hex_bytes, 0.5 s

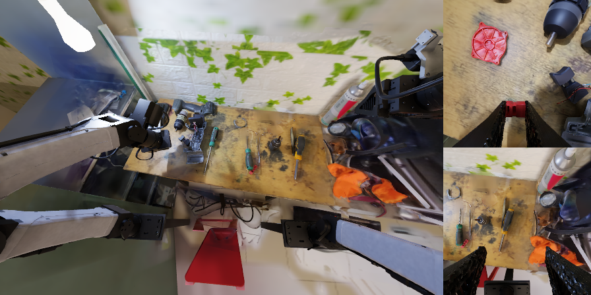R 351 265 227, 2 90 44, 100 1 -7, 71. L -253 505 273, -6 94 34, 98 -1 20, 24. Camera 561, -3 89 45, 100 3 0

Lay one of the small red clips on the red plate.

80080080080080080040DA766E783A8077F37FFFFF
